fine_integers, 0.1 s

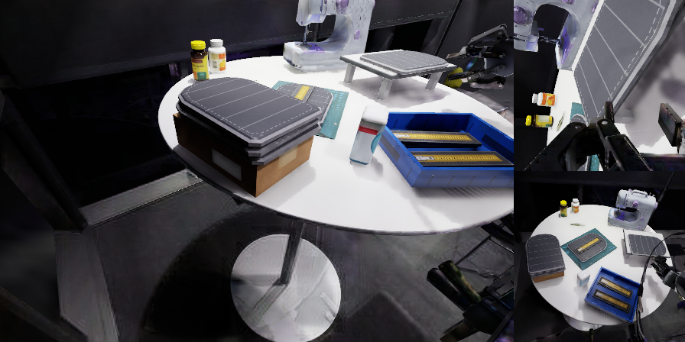R 563 -250 105, 89 16 -43, -35 -37 -86, 47. Camera 289 508 273, 64 -44 -63, -54 -84 4
56288,-24967,10458,-18754,11248,-10351,4746

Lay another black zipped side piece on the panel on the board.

55556,-24340,10722,-20827,8935,-9709,6037
